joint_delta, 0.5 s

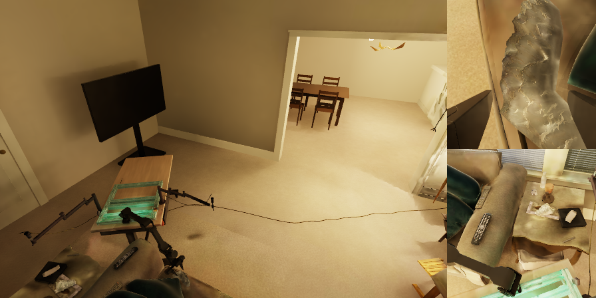R joints 51 175 115 10 3 4, 390 473 28, 45 47 -76, 72 -69 0, 60. Camera 1518 727 1856, -86 8 -51, 10 100 0

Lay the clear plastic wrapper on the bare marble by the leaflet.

R499528540487500500501
